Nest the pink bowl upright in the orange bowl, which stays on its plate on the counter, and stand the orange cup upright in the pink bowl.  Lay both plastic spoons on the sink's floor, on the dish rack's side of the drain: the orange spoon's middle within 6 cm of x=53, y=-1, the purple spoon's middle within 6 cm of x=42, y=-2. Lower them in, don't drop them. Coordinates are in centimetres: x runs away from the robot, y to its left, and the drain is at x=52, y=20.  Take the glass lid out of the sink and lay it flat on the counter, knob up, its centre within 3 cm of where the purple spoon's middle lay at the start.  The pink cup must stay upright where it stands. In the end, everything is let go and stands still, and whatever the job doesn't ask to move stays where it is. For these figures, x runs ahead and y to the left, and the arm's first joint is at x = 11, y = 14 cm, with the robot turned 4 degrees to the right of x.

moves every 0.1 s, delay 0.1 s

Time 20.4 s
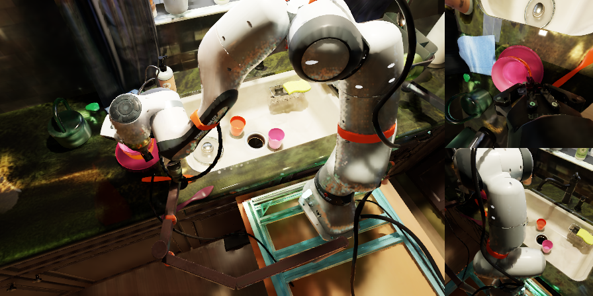C558 R434690364480594528556534424004e548567351

R500501500499500500521
R500500500499500500519
R500500500499500500510
hold
hold
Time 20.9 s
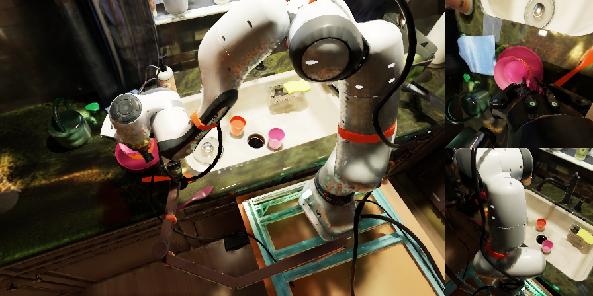C558 R434690364480594528556534425025e548567351

hold
hold
hold
hold
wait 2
R502489496
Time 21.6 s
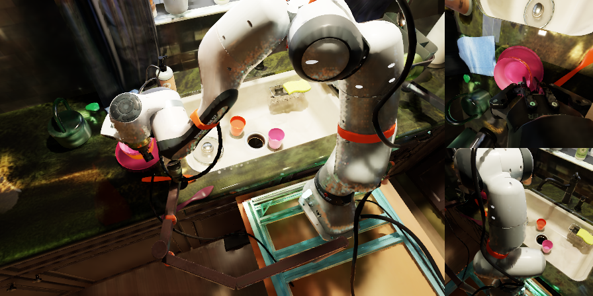C558 R434690364481594527555534424025e548567351

R505477493
R513469488499502500500
R522465485499505499500
R535476482496510498506
R545488480494514497506
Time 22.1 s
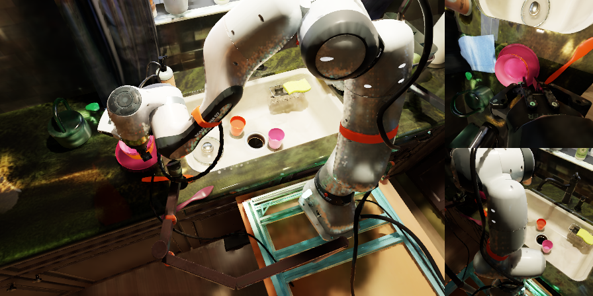C558 R436682360479595524553532421026e552564348

R541496485495512497505
R543504485494515497505
R542509483492518498505
R535508484493516498505
R533510484492518499500
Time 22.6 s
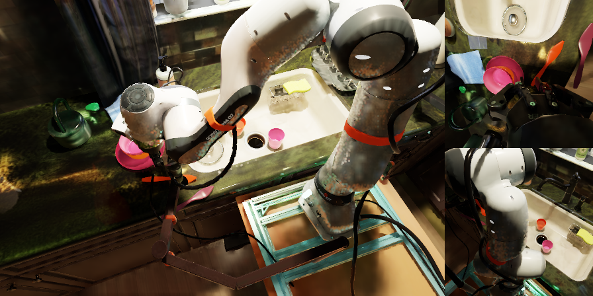C558 R450683353486598517542521412037e560559344

R530511484491520500500
R522508488493516501500
R520509489494516501508
R517509490494515501508
R515509489494515501506
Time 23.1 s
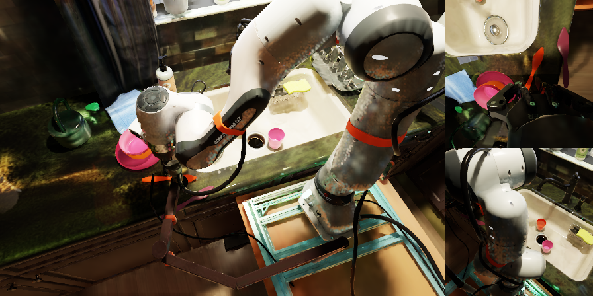C558 R460687348490599509525511404041e564557342

R513508490495513501500
R510507492496511501500
R508505493496510501500
R506504494497509501500
R505503494497508501500
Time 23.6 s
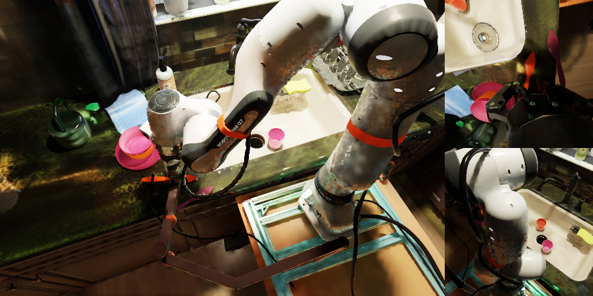C558 R464691345490599503512504401045e565556341

R505503494497508500500
R505503494497508500500
R503501495498506500500
R501500496500504501500
R499498497500503501500
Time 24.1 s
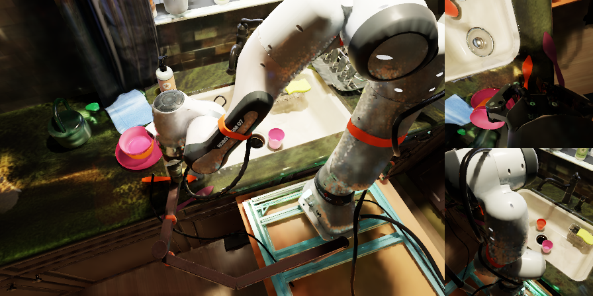C558 R467693344490600499506500400045e565556341

R498497497501503501500
R498497498
R498497498
R499498498
hold
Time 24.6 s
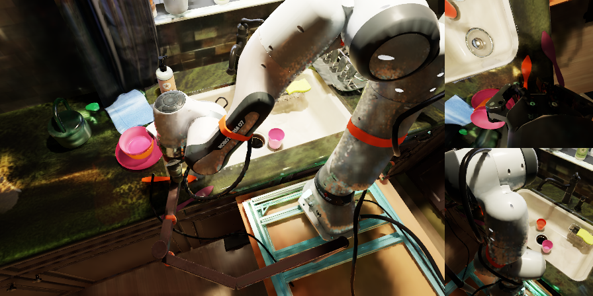C558 R466693343490599500504500400045e566556341

hold
hold
hold
R499503501
R499506501
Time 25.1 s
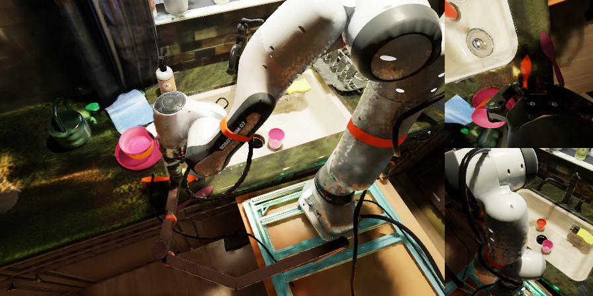C558 R466693343489599501503501400045e566556341

R499507501
R498510501
R498512501499499499500
R497512501
R496514501
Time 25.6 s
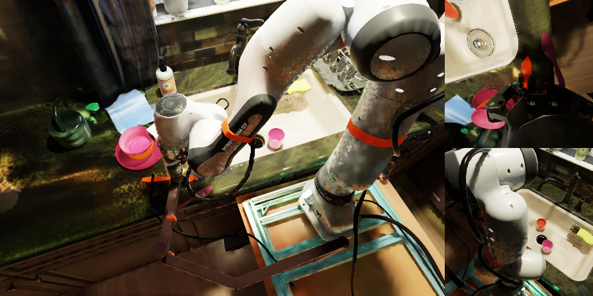C558 R467694343490599502504502400045e565556341

R495514501
R495513501
R494514501
R494514501
R494513501498499500500
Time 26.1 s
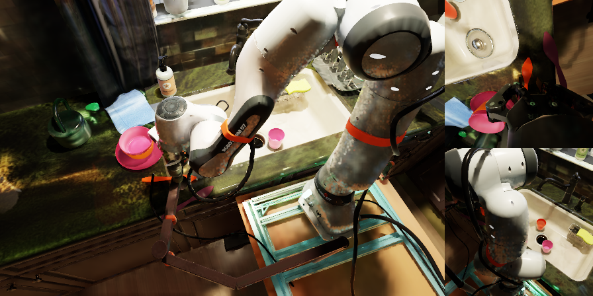C558 R467697343490599501504502400045e564557343

R494513500
R494514500
R494513501
R494514501
R493514500
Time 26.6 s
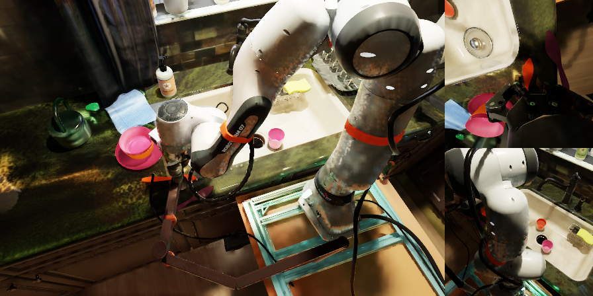C558 R467700343490599501505501400045e562558344

R493513500
R493514499
R492514499
R492513500
R492512500
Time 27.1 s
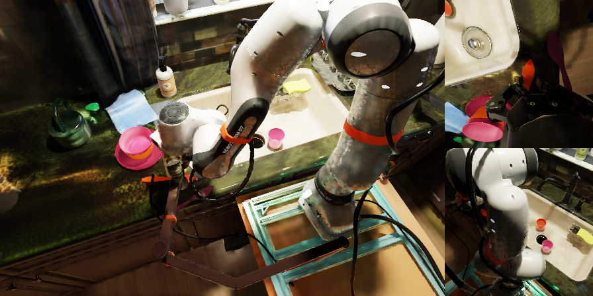C558 R467702343490599501505501400045e560559345

R492510500
R492509500
R492509500
R491509501
R491509501
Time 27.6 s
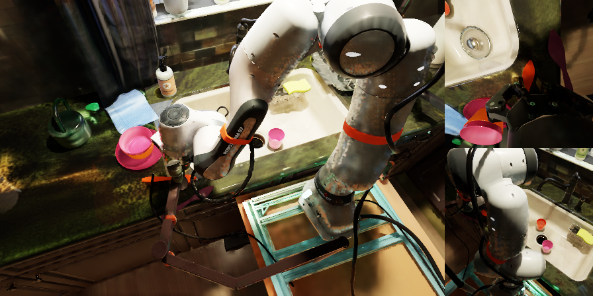C558 R467704343490599500505501400045e559560346

R491510501
R492510501
R492510500
R492510500
R492509500
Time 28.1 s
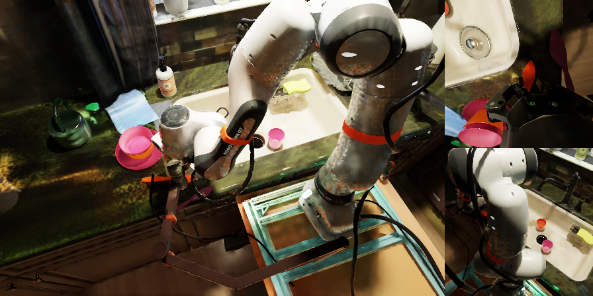C558 R467705343490599500505501400045e558560347

R491509501
R492510501
R492511501
R492512501
R493513501
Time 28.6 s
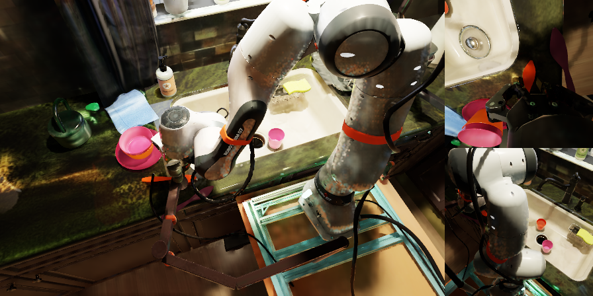C558 R467706343489599501505501400045e557561347

R500500500500500500500
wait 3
R500499500
R500498500
R500498500500500500460
R500498500500500500460
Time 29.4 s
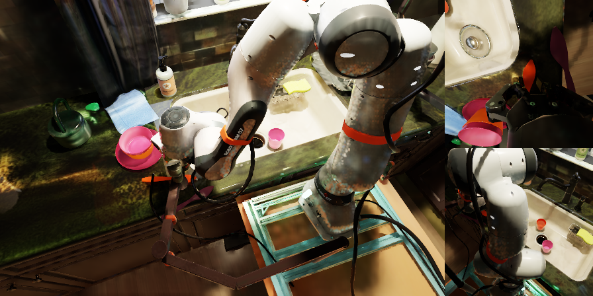C558 R467705343489599501505502400043e557561347

R501499500500500500460
R501500500500500500468
R501500500500500499471
R501500501500500500471
R501500501500500500471
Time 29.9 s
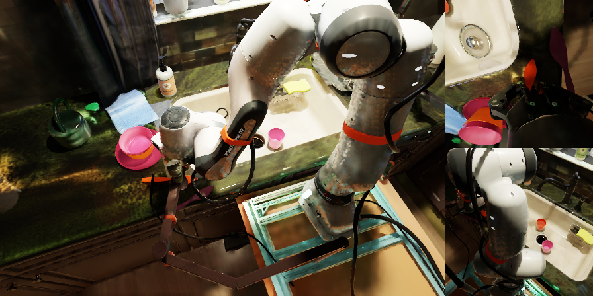C558 R467705343489599501506502400029e558560346

hold
hold
hold
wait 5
R501488501
R503476503
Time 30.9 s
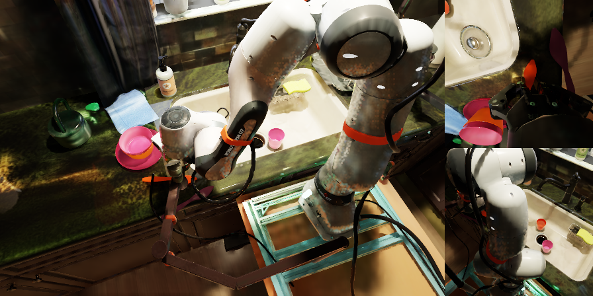C558 R467705343489599501505502400029e559560346

R515471511500499499490
R528471519501498497490
R535478522502498495490
R541485525503498495490
R544491525502497495490
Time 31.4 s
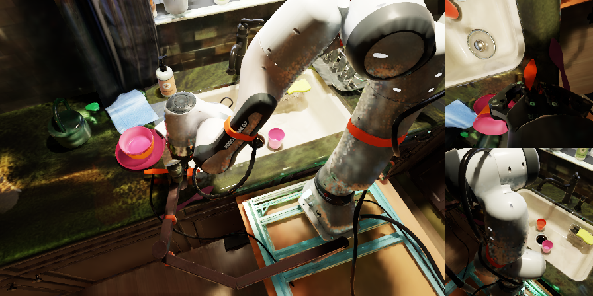C558 R472697348489599501506501400029e566556342

R546495527502497495490
R537497521502498495490
R537497522502498495490
R538498524502497495490
R542499528502497495490
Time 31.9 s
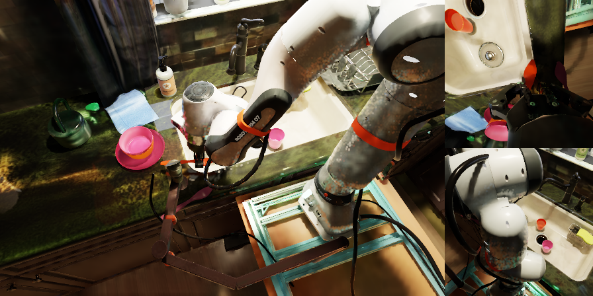C558 R485696357492600502509503400029e575553337

R534498524501498495490
R535499524501498495490
R536500525501497495490
R540501528501497495490
R533501523501498495490
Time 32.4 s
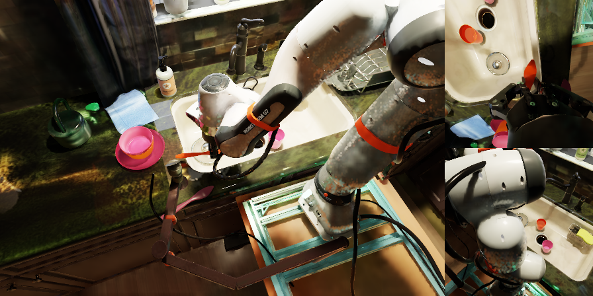C558 R497696366495600504512504401029e580552334

R534502524501498496490
R534503525501498496490
R538504529501498496490
R531503525501499497490
R531504526
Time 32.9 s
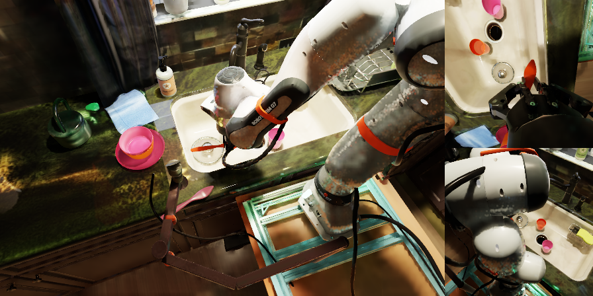C558 R509698375498600504513504401029e583551333

R532506528
R535508532
R529507527
R529508528
R530510529502498498490
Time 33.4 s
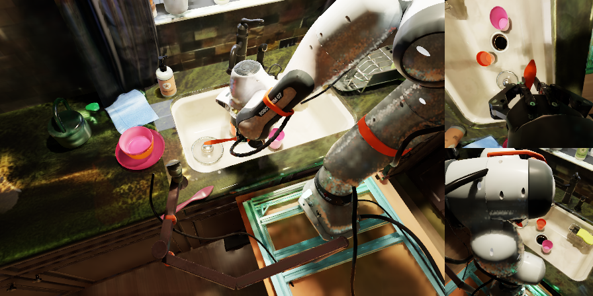C558 R521701384499600504513504401029e585551334

R534512533502498498490
R527511528501498498490
R527513529
R527516530
R531519534
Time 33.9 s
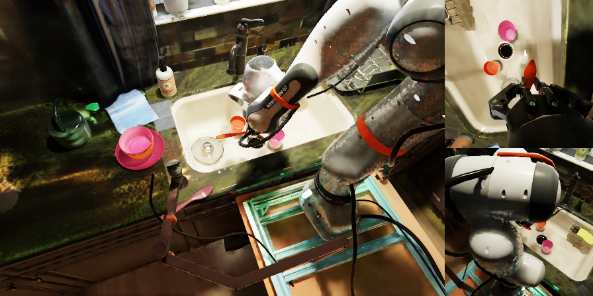C558 R532703393500600505513505401029e586551337

R526518528
R527519528
R528520529
R531521534500498498490
R525518529500498498490
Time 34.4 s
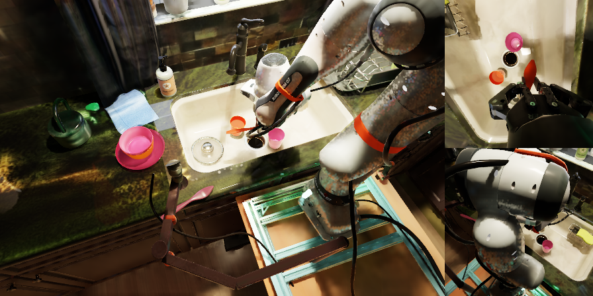C558 R542708402500600506513506401029e585552344

R525519531
R525520533
R529521538
R524519533
R526521534500498498490
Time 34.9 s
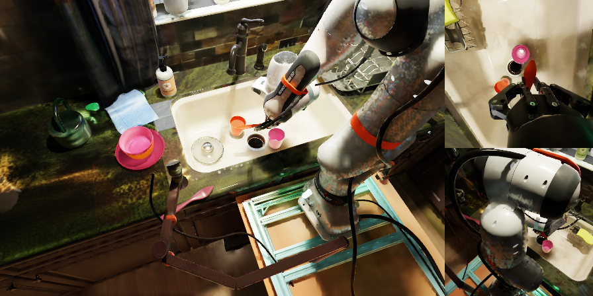C558 R553712411501600506513506401029e584554352

R527522535500498498490
R531524538500498498490
R525521532
R527522533
R528523534
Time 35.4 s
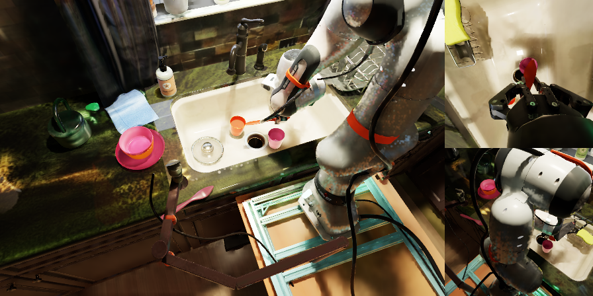C558 R563717420502600507513506401029e584557362

R532525537
R527522532
R528524532
R528526532499498498490
R532527534
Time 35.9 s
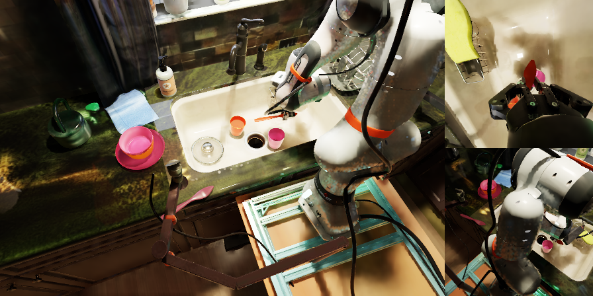C558 R574722429502600507513506401029e586561371

R526524529
R529527528
R532529527
R536531528
R529527523
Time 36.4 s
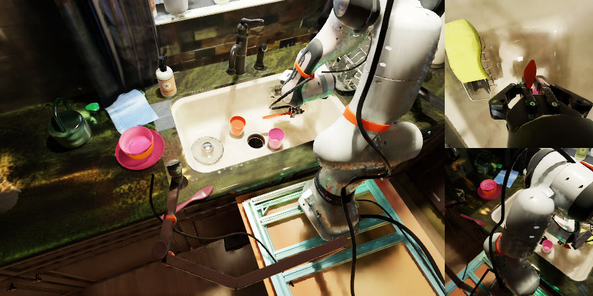C558 R585727437504600507514506401029e589566379

R526534515502496500490
R523540508504495501490
R516537503503495501490
R511544501501496500490
R505545503
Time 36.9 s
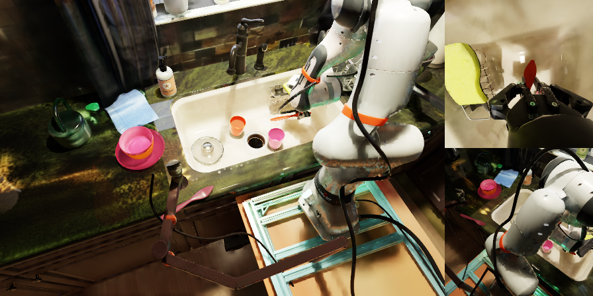C558 R594736440504599510516510402029e592573388

R502542506
R500541507
R500538507
R500535507
R499531507
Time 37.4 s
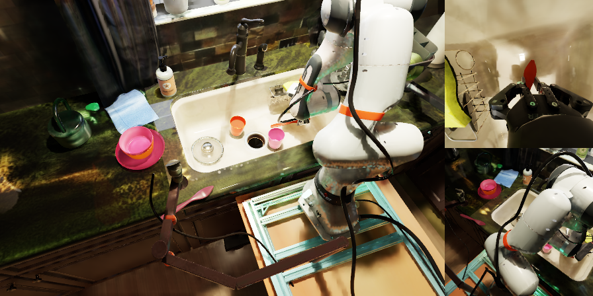C558 R596746440504599511517510402029e591581396

R499524506
R498522506
R498520505
R498520505
R498521504
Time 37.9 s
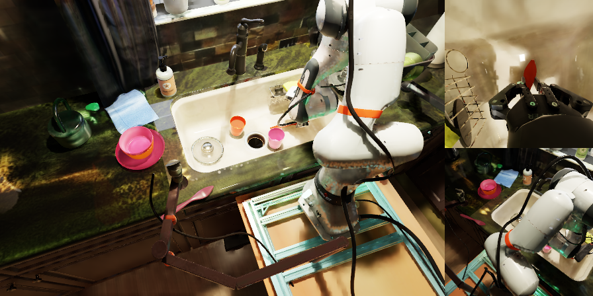C558 R596751441504599511518510402029e590586400

R498522504
R498520504
R498518503
R497515503
R497513503
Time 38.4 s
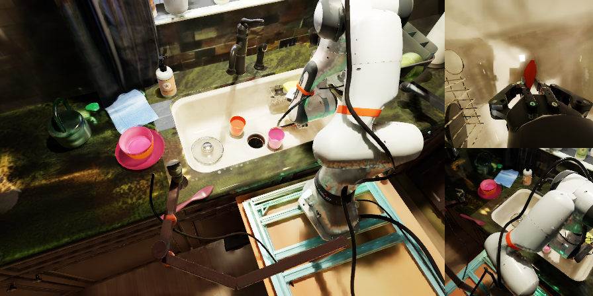C558 R596754441504599511518510402029e590589401

R497512503
R497512502
R497511502
R497509501
R498505501
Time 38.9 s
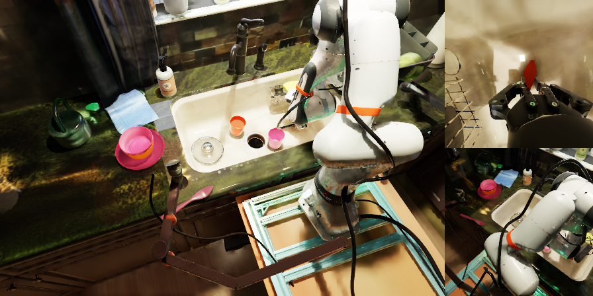C558 R596756442504599510519509402029e590590403

R499502500
hold
hold
hold
hold
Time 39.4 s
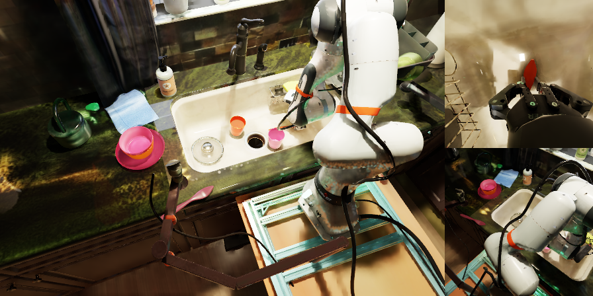C558 R596757442504599510518509402029e590592403

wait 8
R499498500
R499498500
R499498500
R499498500
R499498500500500501515
R499498500500500501515
R499498499500500501515
R500499499500500500508
hold
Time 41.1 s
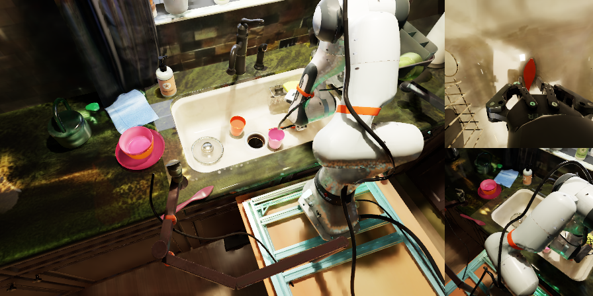C558 R596757442503599511518510402044e591592403

R499500498
R499500498
hold
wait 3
R500487499
R500474498
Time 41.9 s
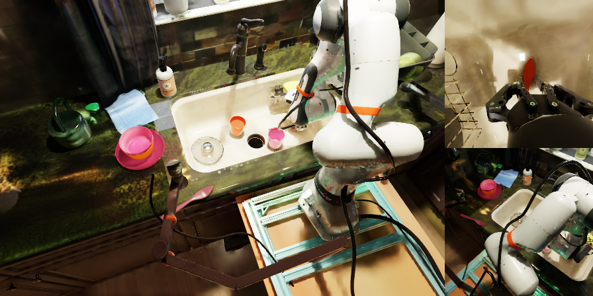C558 R595757442503599510518510402044e591591402

R488458495501498500500
R476447491501496501500
R464452487501494502500
R457461485501493502500
R455472485501493502500
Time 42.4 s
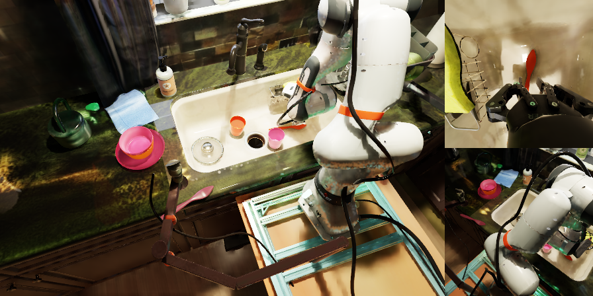C558 R588744442500599514522514403044e589581396

R466483488500495501500
R466488490501495501500
R465489492501495502500
R460488492502495502500
R467490495502497502500
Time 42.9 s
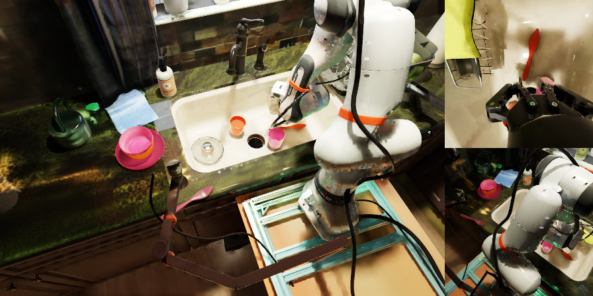C558 R573737437497599516532516406044e583575389

R464490494503497502500
R462491494503496503500
R458491493503495503500
R467493495502497502500
R465494495501497501495
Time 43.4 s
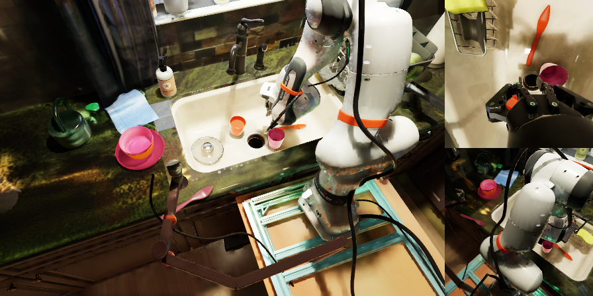C558 R558734434492598518539519410044e577573385

R463495495500497500495
R457495493499497500500
R465496495
R466498496498498499500
R470499498498498498500
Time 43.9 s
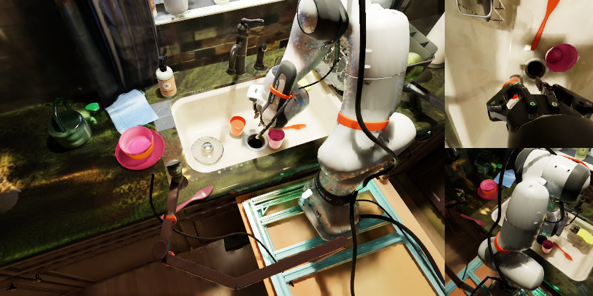C558 R544732430489598518546521413039e570571382

R471501500498498498500
R473501500498499498500
R477502501
R485502503
R488503504498501498500
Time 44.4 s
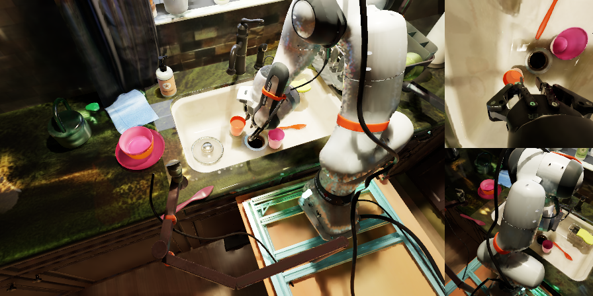C558 R535731427489598516550519416039e567571379

R489503504
R489503504
R488503504498501499500
R487504503
R487504503
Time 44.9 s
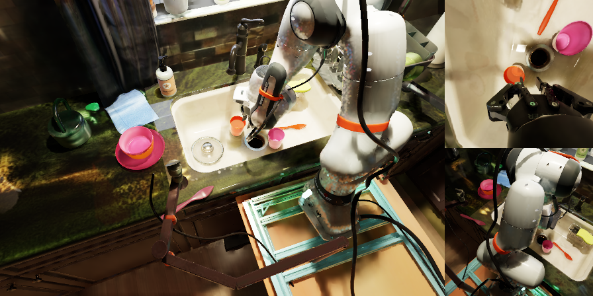C558 R531731426489598515552519417039e566571378

R490504504499502498500
R493504505
R495505505499502498500
R498505506499503498500
R500505507499503498500
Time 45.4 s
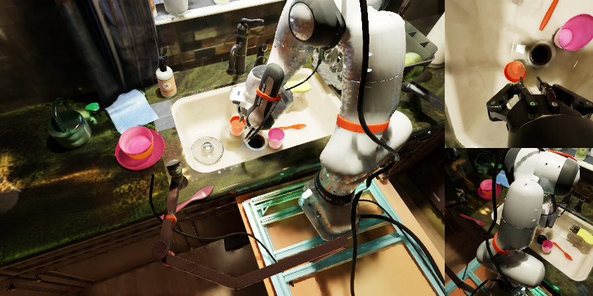C558 R528731425489598515553518417039e565571378

R500504507
R499504505
R499504503
R499504501
R500503500
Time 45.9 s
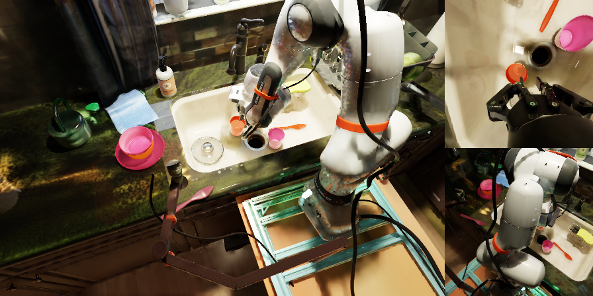C558 R528732427491599514551517416039e564572378

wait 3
R500498500
R500498500
R500498500
R500498500
R500498500
R500498500
R500498500
R500498500
R500498500
R500498500
hold
hold
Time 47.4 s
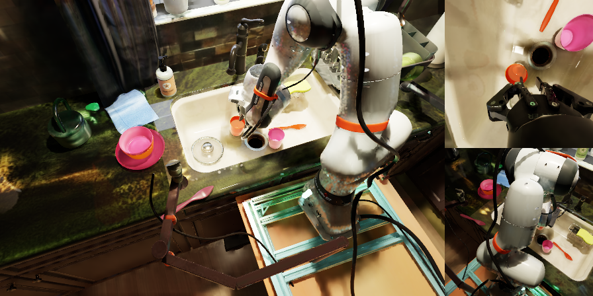C558 R528732427491599514551517416039e563572379

hold
R499511499
R498520500
R498526501
R497530502
R496531504
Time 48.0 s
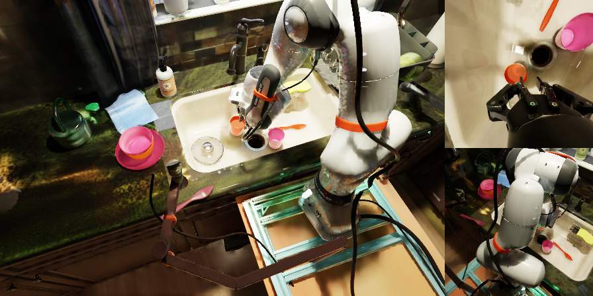C558 R528735427491599514551517416039e562574380

R495528505
R494525506
R495520505
R495519505
R496518505
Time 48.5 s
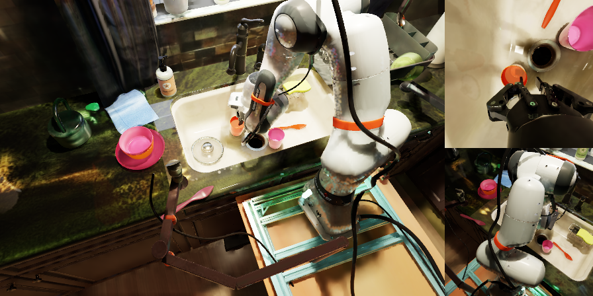C558 R528741427491599514552516416039e559579383

R496518505
R496519505
R496516504
R496513504
R496511503
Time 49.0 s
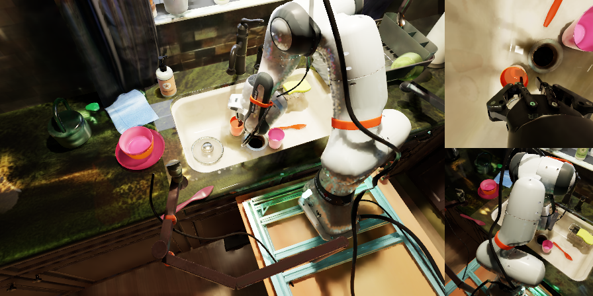C558 R528744428491599514552516416039e557582385

R497509503
R497509503500501500461
R497508502500501500461
R497508502500501500464
R498506501500500500474
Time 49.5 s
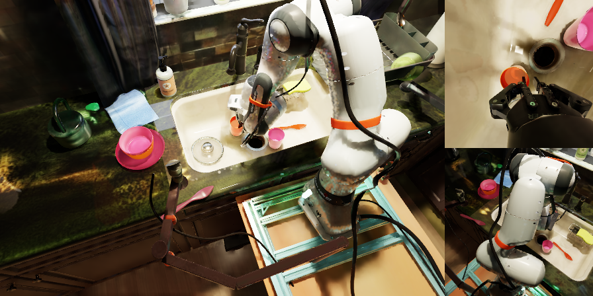C558 R527745428491599514552516416022e557583386

R499504501500500500483
R500501501500500500492
hold
R501501499
R501501499
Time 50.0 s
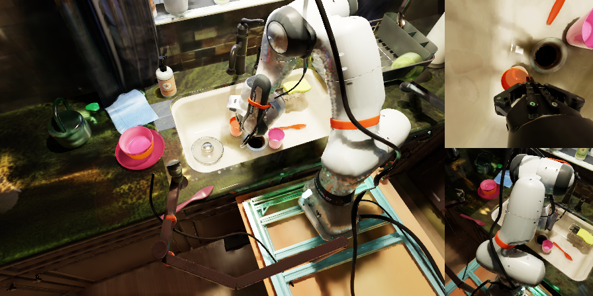C558 R527746429491599514551517416004e556583386

R501501499
R501501499
R501501499
R501501499
R501501499
R501501499
R501501499
R501501499
R501501499
R501501499
R501501499
hold
R506490496
R510479494
R513463489
R515448485
R511434470500497501496
R506427455500494501496
R504440458500494502496
R500442449500493501496
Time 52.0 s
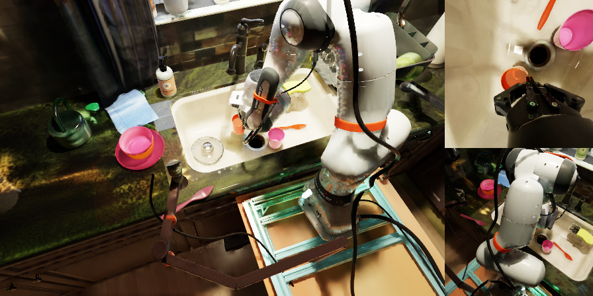C558 R529735423491599513553515416004e562573379

R497444444500492501496
R491440438500494501496
R493449452501496501496
R492445453
R489441456502503501496
